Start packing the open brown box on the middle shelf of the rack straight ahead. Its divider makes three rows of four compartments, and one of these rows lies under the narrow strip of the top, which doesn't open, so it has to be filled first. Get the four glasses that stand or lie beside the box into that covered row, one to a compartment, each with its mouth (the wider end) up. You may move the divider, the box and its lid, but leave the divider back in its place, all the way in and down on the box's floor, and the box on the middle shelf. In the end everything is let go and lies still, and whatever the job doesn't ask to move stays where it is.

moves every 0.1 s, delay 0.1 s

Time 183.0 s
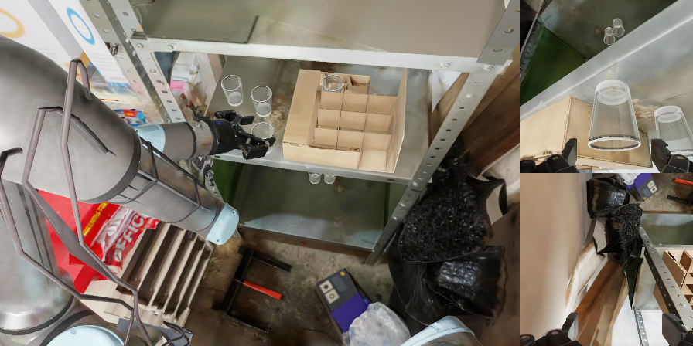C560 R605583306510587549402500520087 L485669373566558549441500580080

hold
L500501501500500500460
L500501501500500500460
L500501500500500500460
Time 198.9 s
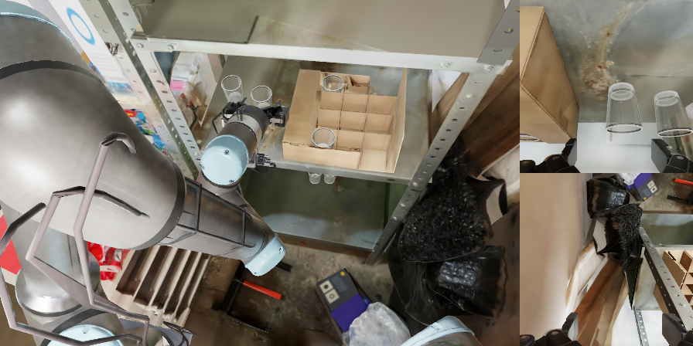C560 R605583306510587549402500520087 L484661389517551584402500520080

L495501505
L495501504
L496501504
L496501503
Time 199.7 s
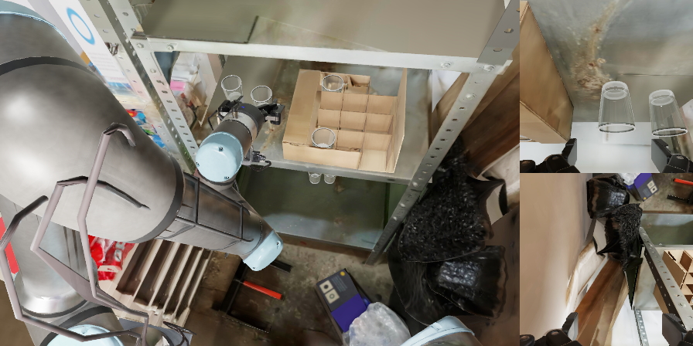C560 R605583306510587549402500520087 L482661391517551584402500520080

L497501503501500500500
L497501503
L497501503
L497501503
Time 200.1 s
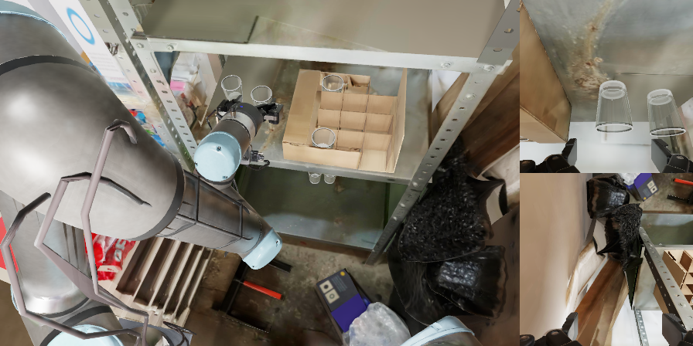C560 R605583306510587549402500520087 L481661391517550585402500520080

L497501503
L498501502
L499501502
L499501501
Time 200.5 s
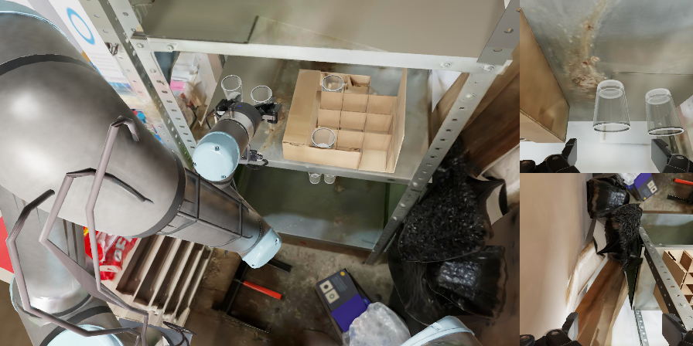C560 R605583306510587549402500520087 L481661392517550585402500520080

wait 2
L502504505
L503506510
L504508513
L504509515
L504509515
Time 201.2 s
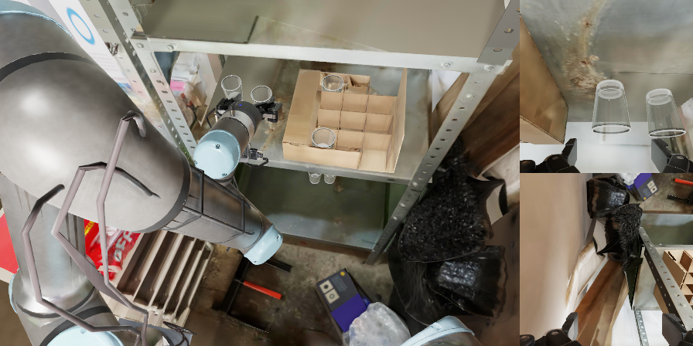C560 R605583306510587549402500520087 L481663394517550585402500520080

L504508515
L504508514
L503507512
L503506510
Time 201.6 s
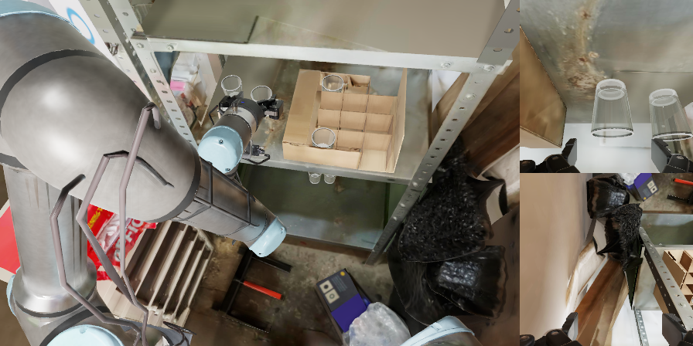C560 R605583306510587549402500520087 L482665398517550585402500520080

L502506509
L502505509
L502505508
L502505508
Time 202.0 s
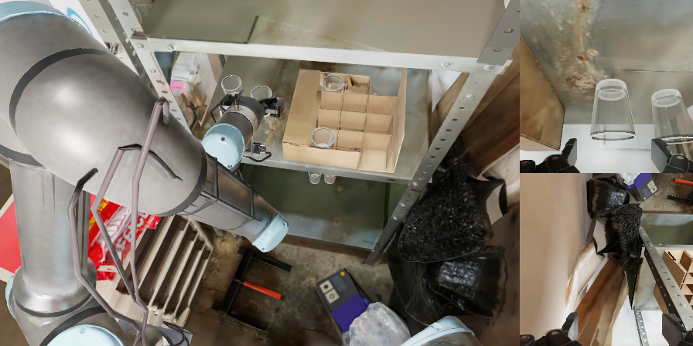C560 R605583306510587549402500520087 L482666400517550585402500520080

L502504507
L502504506
L502503505
L502503505
